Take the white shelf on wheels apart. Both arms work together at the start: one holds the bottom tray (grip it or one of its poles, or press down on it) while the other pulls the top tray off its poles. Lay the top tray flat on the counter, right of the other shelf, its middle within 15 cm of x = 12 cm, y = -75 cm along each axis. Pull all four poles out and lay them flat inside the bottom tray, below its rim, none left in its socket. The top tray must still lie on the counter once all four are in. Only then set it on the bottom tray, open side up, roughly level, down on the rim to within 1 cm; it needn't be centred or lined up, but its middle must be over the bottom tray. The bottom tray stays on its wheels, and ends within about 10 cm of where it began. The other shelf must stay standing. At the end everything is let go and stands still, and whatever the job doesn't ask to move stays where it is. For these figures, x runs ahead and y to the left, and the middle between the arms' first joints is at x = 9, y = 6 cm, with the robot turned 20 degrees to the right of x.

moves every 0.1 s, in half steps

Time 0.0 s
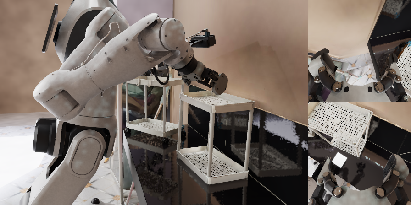C511 R543530456559559555567501426121e438530433 L518556682582556494496495400120e421545626

R500498511497496501460 L493500497501500498460
R500498522497492503460 L486502497500500496460
R497496550492480503460e505452457 L473506491500498494460e447496498
R495494571487472505462e515432441 L463506489500498494462e429492495
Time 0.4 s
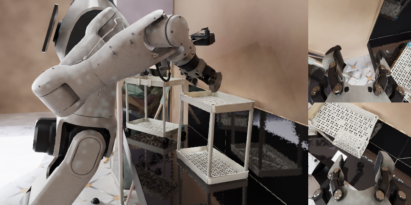C511 R543528463554562558574499432069e441525428 L515555681585552495497496400070e415545624

R490496593481462510474 L448514485502500494474
R490492610481456510488 L442510483500500489488
R487490616481454510500 L430514480499498487500e423494456
R485490617479454509500e621420448 L420514478500496485500e413488447
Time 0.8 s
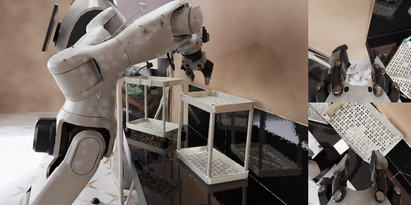C511 R541526485531572562590498457051e457512417 L503556677590544496497497400051e402544617

R478494616478456506500e625416463 L412522473501498487500
R469496617478456506500 L413518469502498486500
R460498618480458502500 L417516464500496485500
R457498616480458501500 L415522454499498487500
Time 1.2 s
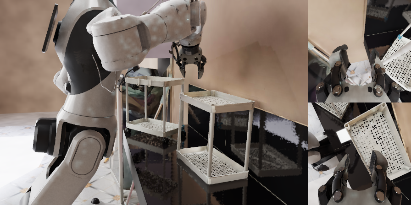C511 R535525510511582557599496486051e484493414 L487558671595531498498499400051e385538606

R449500613479458498500 L420522448499500487500e407434458
R448500611479460498500 L424522443498502488500e422436459
R440502609480462496500 L430522434497504490500
R441504608481464494500 L436518429497502490500
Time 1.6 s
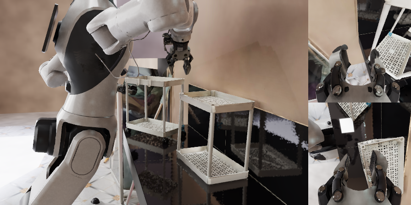C511 R525524533499589546599494514051e509471428 L473561659598521496496500400051e371527596

R437504606481464494500 L444514425498502488500e465456447
R436504608481464494500e573390649 L449514425496504488500e462448461
R436504610483464495500e551398661 L450516421496504490500
R442504606481464492500 L451516419497504490500
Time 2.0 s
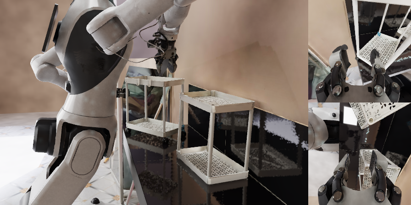C511 R512525555492594533592494539051e523451458 L463563643599512493493500400051e365518587

R439504607481464492500 L455514421497504490500e466440488
R436504610483466493500 L456514424496504490500e464436505
R436504610483466493500e471456667 L459518425496506494500
R436504608483466495500e451462662 L466514436498504495500
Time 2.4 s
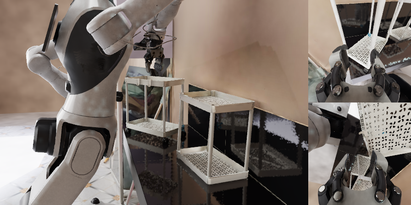C511 R498525578489598519578497562051e522443491 L455565628599504490490500401051e360509585

R451502592486472492500 L472508452498502495500
R459502580490476494500 L475508460497502497500e490478504
R469502554493484497500 L482506471e490482509
R479502535496492500500e461488547 L488506478496502498500
